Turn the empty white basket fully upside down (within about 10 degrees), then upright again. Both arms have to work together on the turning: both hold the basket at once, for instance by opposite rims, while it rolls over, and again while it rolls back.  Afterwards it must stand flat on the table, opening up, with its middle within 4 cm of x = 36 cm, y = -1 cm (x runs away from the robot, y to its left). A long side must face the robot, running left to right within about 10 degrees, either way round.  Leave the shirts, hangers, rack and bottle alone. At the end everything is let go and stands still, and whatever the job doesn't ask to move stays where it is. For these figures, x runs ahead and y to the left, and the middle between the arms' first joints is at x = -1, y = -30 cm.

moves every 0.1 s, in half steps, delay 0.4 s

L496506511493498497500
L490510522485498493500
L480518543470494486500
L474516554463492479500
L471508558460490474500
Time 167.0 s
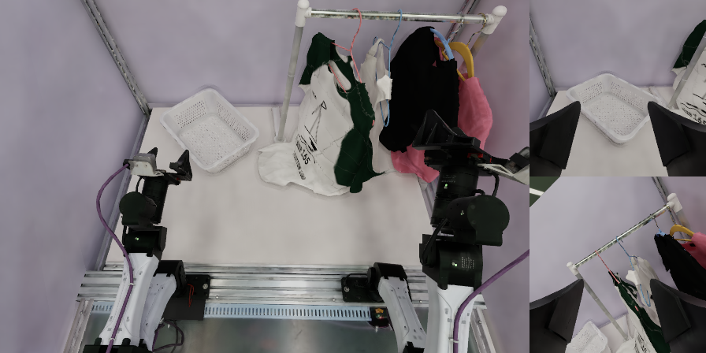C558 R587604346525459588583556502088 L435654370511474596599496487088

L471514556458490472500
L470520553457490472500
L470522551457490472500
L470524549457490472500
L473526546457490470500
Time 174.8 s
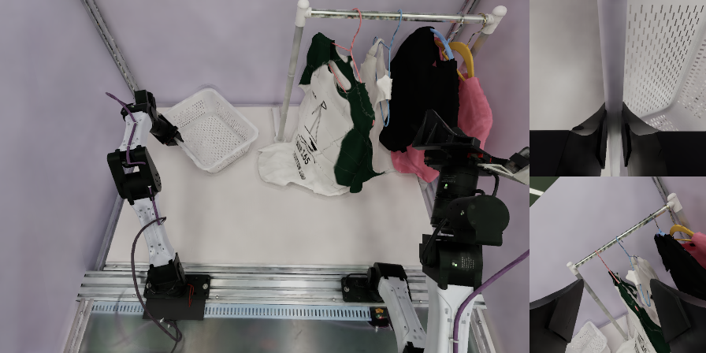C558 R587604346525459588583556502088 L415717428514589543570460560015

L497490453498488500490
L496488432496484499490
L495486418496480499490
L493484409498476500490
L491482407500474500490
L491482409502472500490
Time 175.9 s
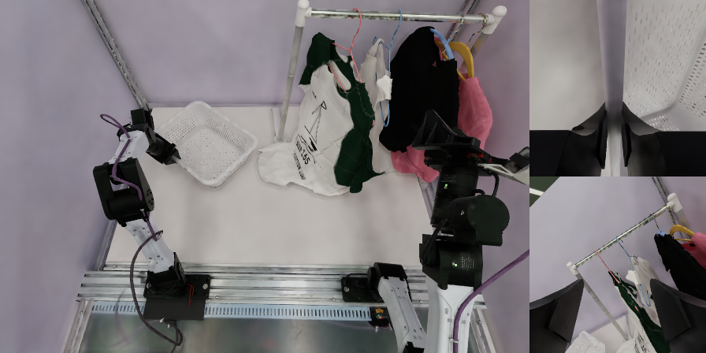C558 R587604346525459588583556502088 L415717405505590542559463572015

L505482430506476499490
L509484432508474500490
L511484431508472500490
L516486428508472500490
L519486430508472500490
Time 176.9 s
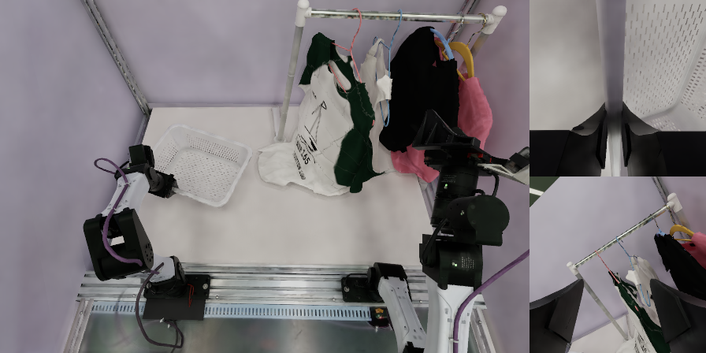C558 R587604346525459588583556502088 L417717373491590542535464587015

L519490475506488499490
L515490483504490499490
L512490488507492497490
L512490490504494499490
L512490490506494499490
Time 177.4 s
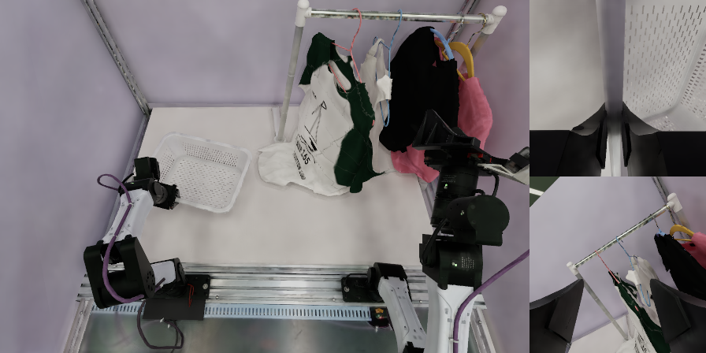C558 R587604346525459588583556502088 L421717364486590541527464589015

L514490488504496499490
L514492490504496499490
L511490496
L508490501
L507490505
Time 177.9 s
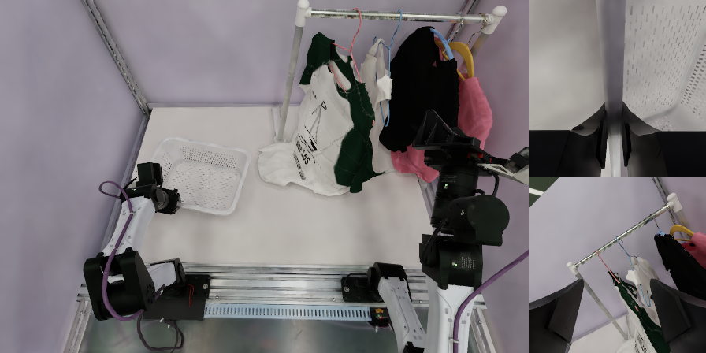C558 R587604346525459588583556502088 L422717360484590540522463590015

L507490505
L507490505
L507490505
L505490507
L505492507506502499490
L502492509506500499490
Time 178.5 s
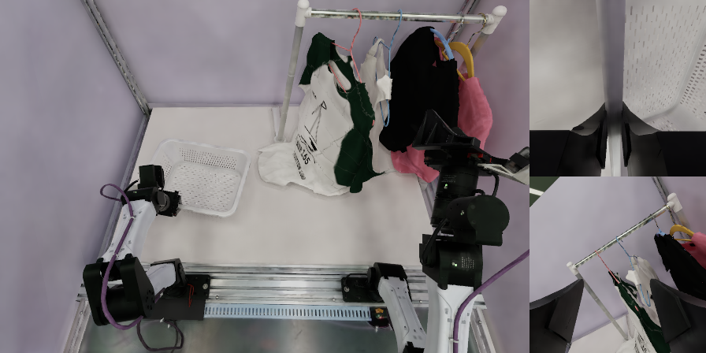C558 R587604346525459588583556502088 L423717358483590540520464591015

L502492509
L502494511
L500496508
L500496508
L499496508
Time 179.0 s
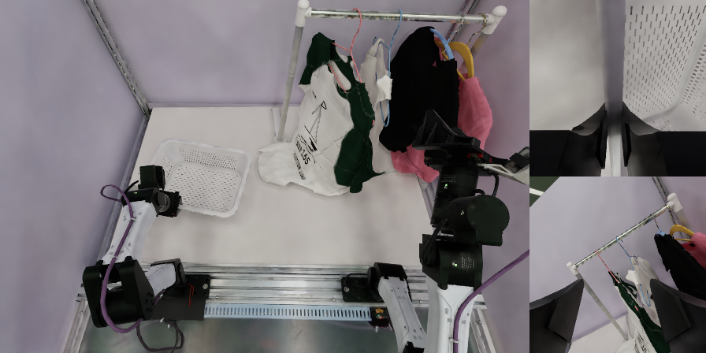C558 R587604346525459588583556502088 L423717358483590540520463591015

L499496508
L499498506
L499498504
hold
hold
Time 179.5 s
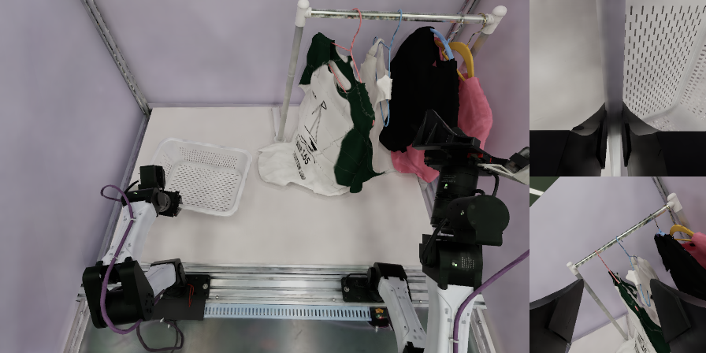C558 R587604346525459588583556502088 L423717358483590541520462590015

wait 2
R485490515496494501500 L500504498494500501490
R472482529491488502500 L500506498487500502490
R450474548486480501480 L498506498487500502540
R447470555482480501480 L498502498489500502540
R445474553480482500486 L497498495494500501540
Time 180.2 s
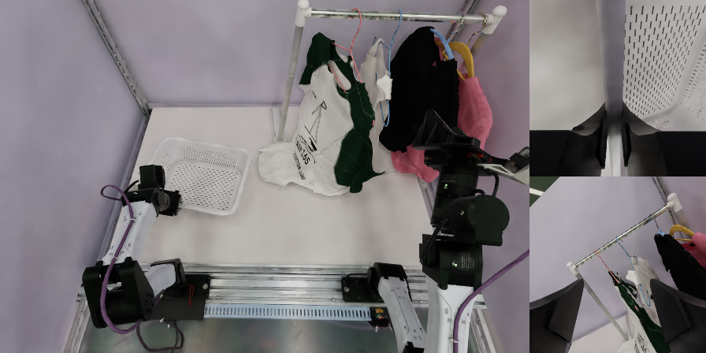C558 R587604346525459588583556502088 L423716359483589542520461590015

R444482549480484500500 L499496486491500502517
R439490543480484498500 L500490480489502502513
R438494539480484498500 L502484476489502502507
R436500537480486498500 L502468470487504502500
R435502535482486499500 L501456462486508501500
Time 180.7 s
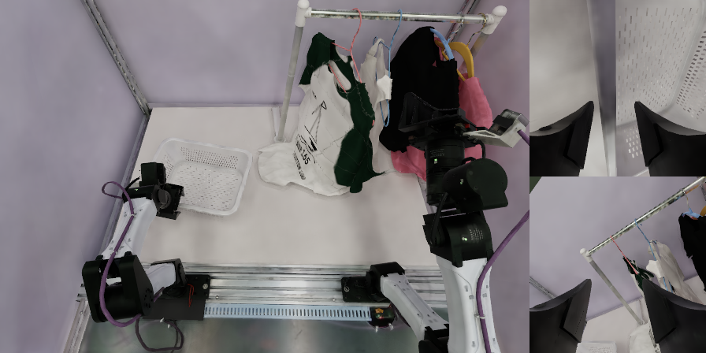C558 R575600357510469594580559511068 L424716361483589541520462590058

R435506531482486499500 L500450459485510503500
R434508526482486501500 L496456458483520503500
R432510524482486501500 L492466458479528504500
R433512520483486503500 L489474461477534504500
R434514516483488503500 L486480467475536505500
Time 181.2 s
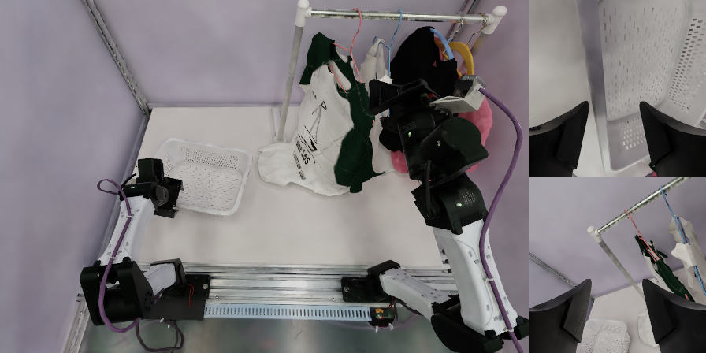C558 R561601366497482598580559513068 L424711361483588544520460589068

R434518516483488505500 L487488471475540505500
R432518516483488505500 L489492473475540503500
R432524514483488505500 L486492477477542504500
R432528514481488503500 L483492481479542504500
R435528510481490503500 L485492485479542502500
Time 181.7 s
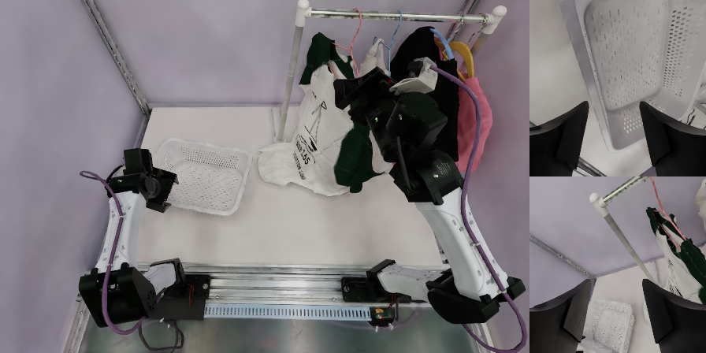C558 R544608375485498599580558514068 L422699361486588546533460586068

R435530508481490503500 L482494486479542502500
R434534506481490505500 L481494490479542502500
R438536505481490505500 L479496490480542500500
R438538503481490505500 L479496492482544501500
R436540502481490505500 L477498494482544501500
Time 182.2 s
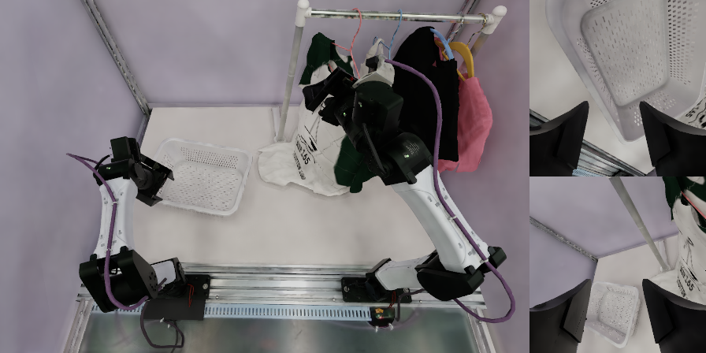C558 R529616379475513596580559513068 L418694364492589544551465579068

R435540498481488505500 L479500494482544501500
R436544496479488504500 L478502498482544499500
R438546496479488504500 L476504498482544499500
R440546495479490504500 L476504498482542499500
R442550493477490504500 L476506498482544499500
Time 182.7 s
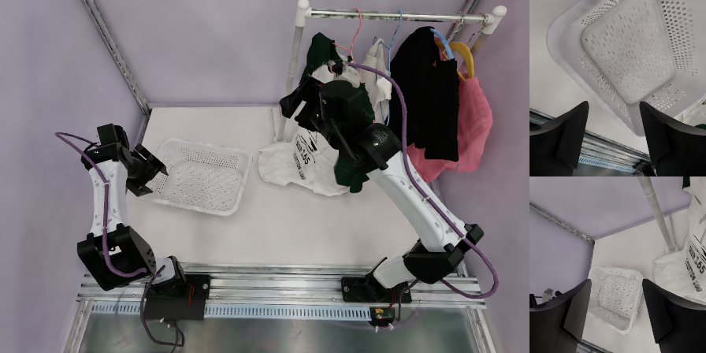C558 R518627382471526592580559509068 L413691368498590543565469569068

R443552491477490504500 L478508498482544497500
R447552490477490504500 L478510498482544497500
R450556486475490505500 L478514498480542496500
R450558485475490505500 L478516496480544496500
R452556485475492505500 L480516496483542495500
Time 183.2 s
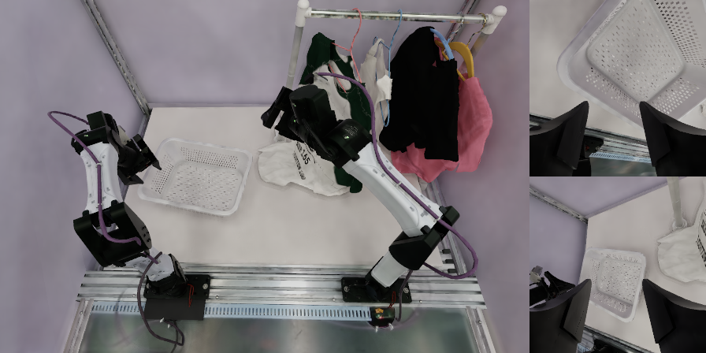C558 R505642383466543584581558504068 L406690375504592539581474553068

R452562483473492503500 L481520492483542495500
R455568481471492503500 L481520492483542495500
R459568480473492501500 L483520493483542495500
R461568479471492503500 L485522493483542495500
R464572475471492503500 L488526490481542492500
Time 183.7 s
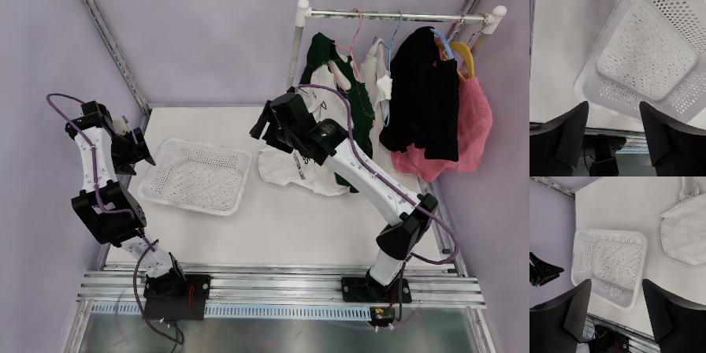C558 R497657382462557573582557498068 L400691381509593535591478534068

R467580471469492500500 L490526486481540492500
R471590468466492498500 L491528484481542492500
R474594465464490497500 L493530482481542492500
R476592463464490497500 L495530481481540492500
R484566468474492499500 L500524476483530491500
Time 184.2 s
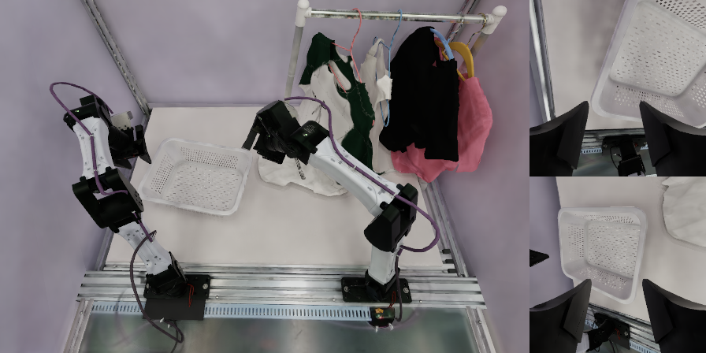C558 R490672380460569560583556491068 L395693387513595530597482515068

R487556469478494500500 L503522472483528491500
R491546470480496500500 L507520473483526491500
R491544472482496499500 L507520475483524491500
R490544476482496499500 L507522475483522491500
R492540478484496499500 L507520471483518491500
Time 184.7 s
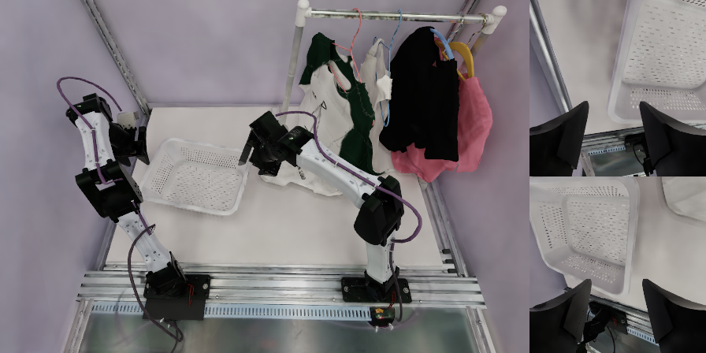C558 R486687376459580544584551485068 L392698390516596524599484496068

R494534479486496499500 L507516471483516491500
R495528481488496500500 L509514471483516491500
R495524483490498500500 L509516471483514491500
R495526483490498500500 L510518469483514491500
R497528483490498498500 L512516470483514491500
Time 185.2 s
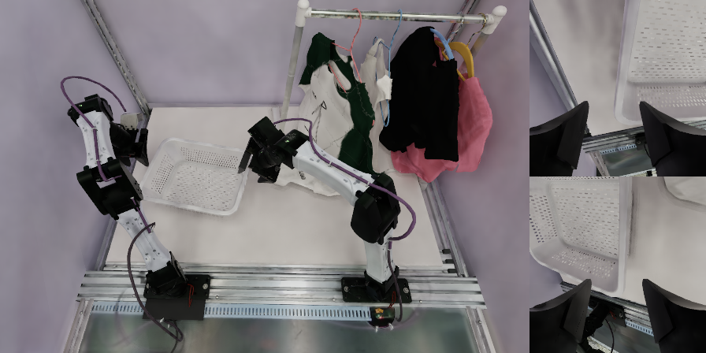C558 R486694373459584536585549482068 L391700391518596521598485487068

R494524487490498498500 L512516470483514491500
R494518489492498499500 L512516470483510491500
R496512491 L514514470484508489500
R498504491 L514512470484508489500
R498500491 L514510470484508489500
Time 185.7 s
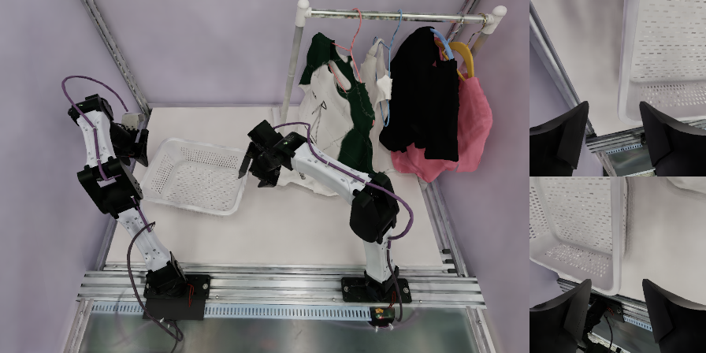C558 R485698371459586531586548481068 L390700391518596520597486482068

R498500491 L514510470484508489500
R497500493 L513510472485506491500
R499500494 L513504474487502492500
R499500494 L510500481493500495500
R499500496 L507498487495500495500
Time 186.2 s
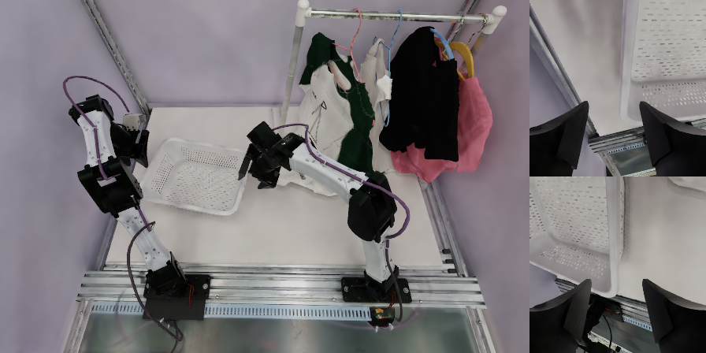C558 R485700371459586530586547481068 L390701391519596519597485480068

R499500496 L503500494
hold
hold
L497500504
L497500504
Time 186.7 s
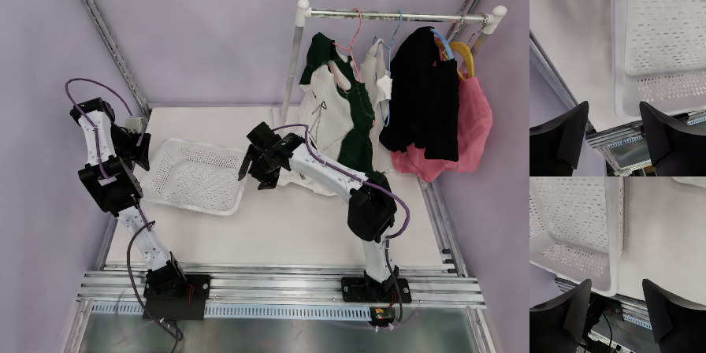C558 R485700370459587529586547480068 L392702388523597513596480478068

L497500504
hold
hold
R488520512 L507522507493500503500
R478540522 L512542512487502504500
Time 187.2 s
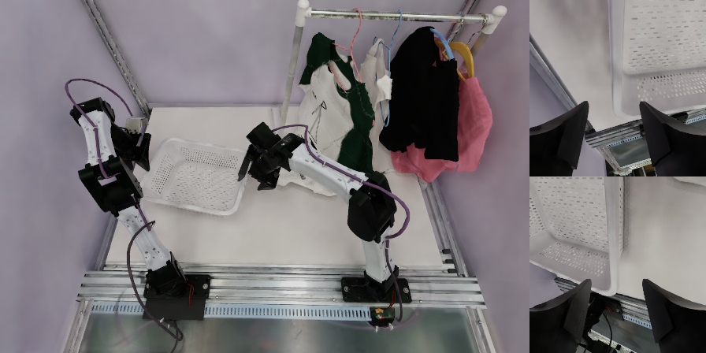C558 R485700370459587528586547480068 L392702388523596512595480478068

R478542522 L510544512487500504500
R471542527 L514546513486502508500
R468528529507500507500 L510538510488500510500
R466520530508500510500 L509534508488500510500
R468520529507500507500 L505536505488500510500
R473518525507500507500 L504532503488498508500
R476512522507498505480 L502526502492498509480
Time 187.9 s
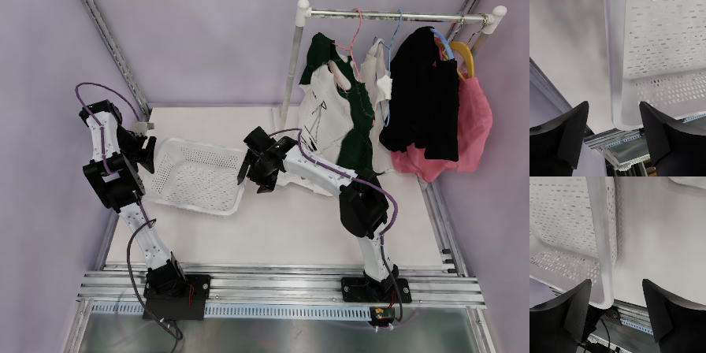C558 R484708371462589526588543479068 L394708389525597506595477478068

R476504522507498507480 L502520500495498507480
R476502520507500507486 L502520500497498507486
R476502520507500507500 L505524497495498507500
R474500522507500507500 L505526495495498505500
R476498520509500508500 L505522497497500506500
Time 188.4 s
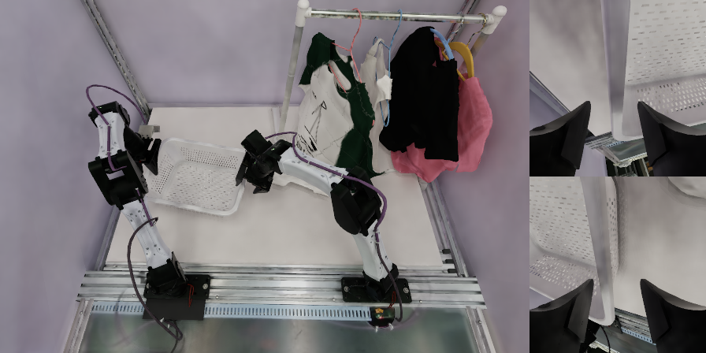C558 R481714374462589526587544479056 L395713390523597502595478478056

R478494518507500507500 L503514496497500506500
R481488517507500507500 L503508496497500506500
R483488515507500507500 L503504496497500506500
R485488515507500507500 L503504494497500506500
R485486515507500507500 L503504494497500506500
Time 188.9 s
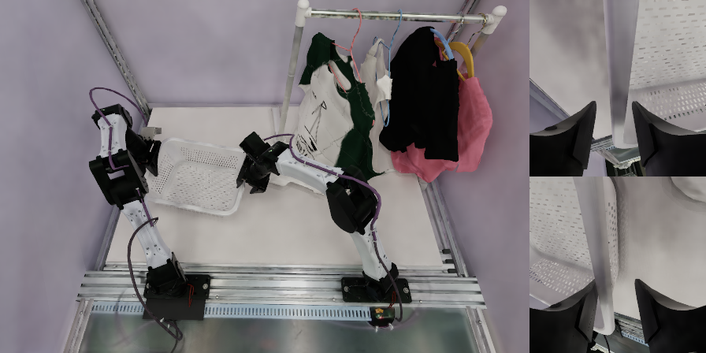C558 R480717375462589526587544479048 L396717391523597501595478479048

R485488514505500505500 L503504494497498506500
R490490510
R495496507 L498494500
L498492500
L498490500
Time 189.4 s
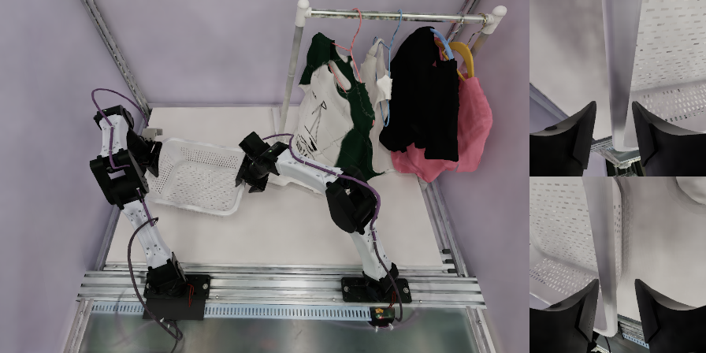C558 R479717376460588527587545479048 L396718391522597500595478479048

L500490500
L500490500
R502502498 L500490500
L500492500
L500494500
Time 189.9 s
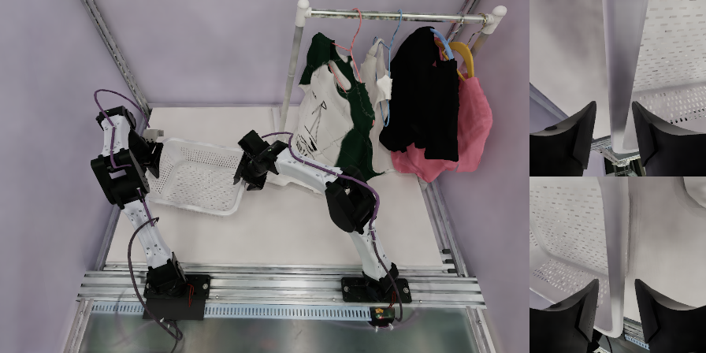C558 R477715377459586529586547480048 L396719390520598499596480480048

hold
hold
hold
hold
hold
hold
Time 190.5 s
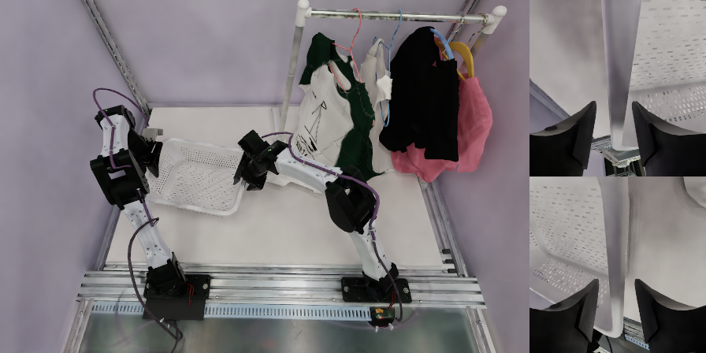C558 R477715377459586529586547480048 L396718390520598500596481480048

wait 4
R500502498500500500460 L500500500500502500460
R500502498500500500460 L500500500500502500460
R502502498500500500464 L500500500500500500464
R503502496500500498485 L496502501500500502486
R503502496500500498485 L496502501500500502486
R503502496500500498485 L496502501500500502486
R504488499 L496486501
R504472501502498498490 L498472502502500500490
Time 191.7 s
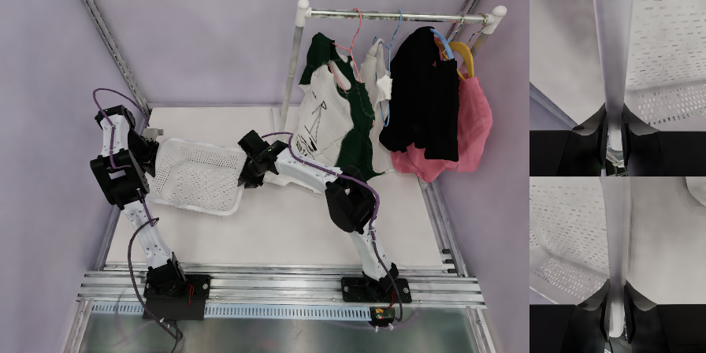C558 R477715377458586528586548480016 L396717390521598500596479479015

R507440507513498496490 L501442506513498498490
R512410512521496494490 L504420511523496496490
R518388522536494491490 L509404516538494493490
R519368530551492489490 L514384521551492489490
R522356535561492489490 L518378526561492487490
R526352537567492490490 L523390529564492484490
R527356540569492489490 L528404534563494479490
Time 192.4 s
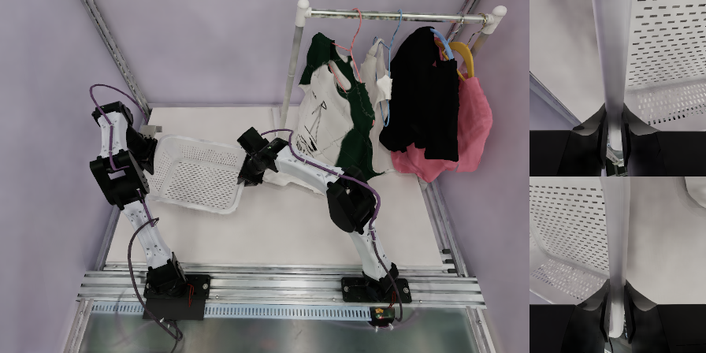C558 R477712378459586529586547481016 L396714390521598501596480479015

R526362546571492489490 L528412546565494478490
R523362549573492491490 L525410551567494480490
R519358548575490492490 L523402553569494480490
R518352546575490492490 L522392555570494483490
R516346544577490492490 L522386557572496483490
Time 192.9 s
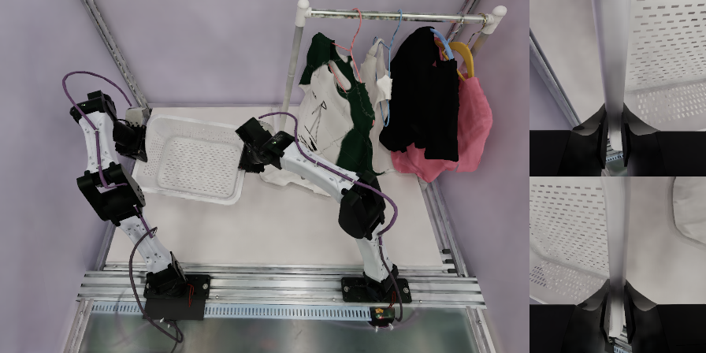C558 R480694383462577552590544499016 L398692391522592532596485478015

R517344542577488492490 L522382557572496483490
R515342537576488494490 L520376557572498483490
R512338533576488494490 L518370556574498485490
R511334529578488494490 L518366556574498485490
R512334525576488494490 L518364554574498485490
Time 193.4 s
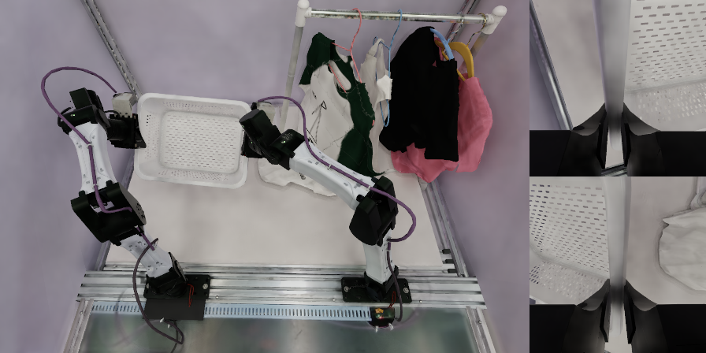C558 R483677391464558573592536517016 L401677395524575562597488477015

R512334523576488494490 L517358552574498487490
R511336516574488494490 L513358549572498487490
R508338510574488494490 L512356545571498489490
R510342502572488493490 L513356541569500489490
R509344498572488493490 L513356537569500489490
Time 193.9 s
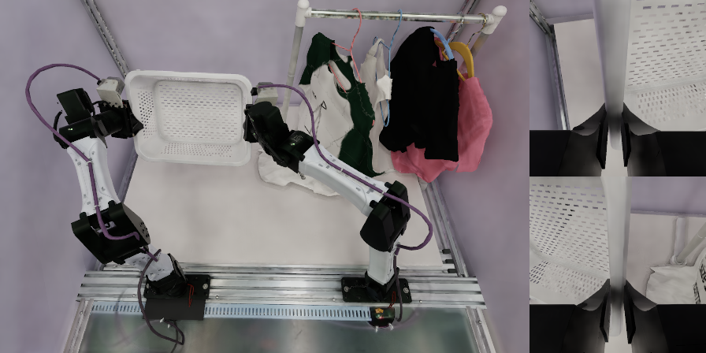C558 R486657398464530588592523530016 L404659401525547585597492476015

R510346492571488493490 L514354533569500489490
R510348488571490493490 L515354529569500491490
R510350481571490491490 L516352523569502491490
R508352477571488491490 L515350517569500491490
R507354473571490489490 L512350512571500491490
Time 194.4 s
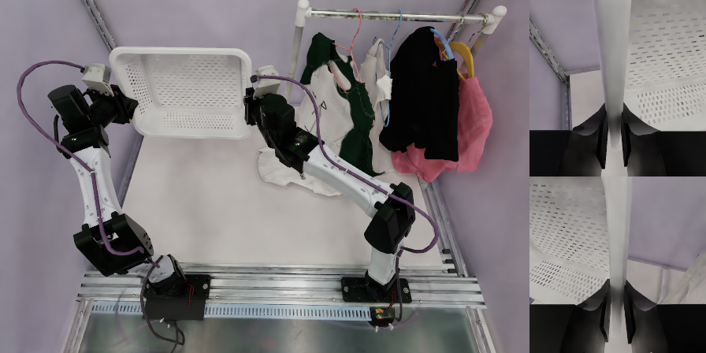C558 R488638403463499593592509537016 L406641407525516596597497475015

R506358471571490489490 L512352510571500489490
R504360466572492487490 L511356508573502489490
R500364465574492485490 L509360508574502487490
R499370463574494485490 L506360503576502488490
R495374460576496486490 L503356494578500488490
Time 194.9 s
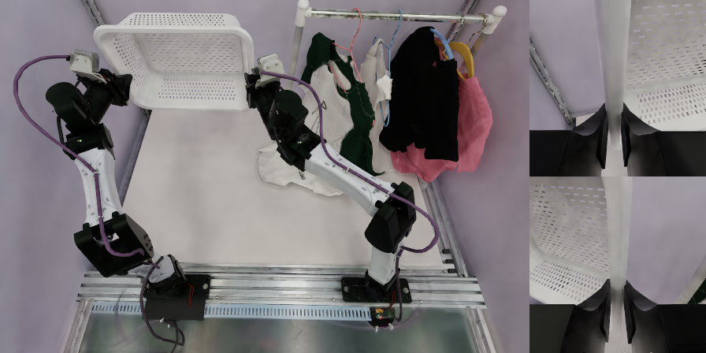C558 R490618405463470588593495538016 L408621410527484595596504474015

R497376453578496486490 L503352484579500488490
R498376445578496486490 L505350474581500489490
R498382436578498486490 L504356466582500487490
R496390434576500484490 L505366462580500486490
R495402430576500484490 L502378456578500484490
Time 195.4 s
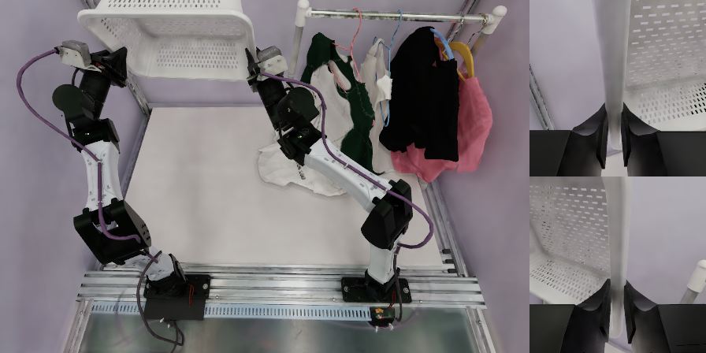C558 R492600403461445574592478532016 L411604414529453583595508471015

R493410429574500483490 L501388451578500484490
R492422425573500481490 L502398447576500484490
R492430423571502481490 L500410445575502481490
R492442421569502480490 L500422443573502481490
R490448423569502480490 L499432441571502481490
